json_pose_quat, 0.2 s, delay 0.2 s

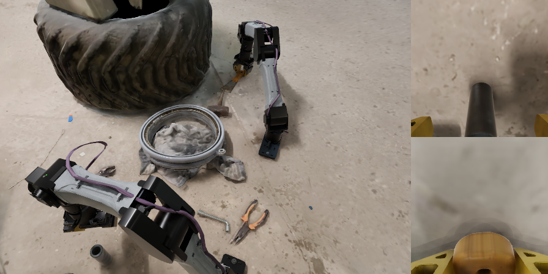R 255 -695 14, 3 11 -99, -96 27 0, 35. L 380 299 125, 1 1 -100, -87 -50 -1, 67. Camera 8 420 799, 25 -60 -76, -92 -38 0
{"right": {"position": [0.255, -0.695, 0.014], "rotation": [0.045, -0.602, 0.797, 0.034], "gripper": 0.035}, "left": {"position": [0.380, 0.299, 0.125], "rotation": [0.004, -0.865, 0.501, -0.001], "gripper": 0.067}}

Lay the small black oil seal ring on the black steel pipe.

{"right": {"position": [0.251, -0.691, 0.011], "rotation": [0.047, -0.600, 0.798, 0.043], "gripper": 0.000}, "left": {"position": [0.403, 0.231, 0.106], "rotation": [-0.003, -0.828, 0.561, 0.007], "gripper": 0.068}}
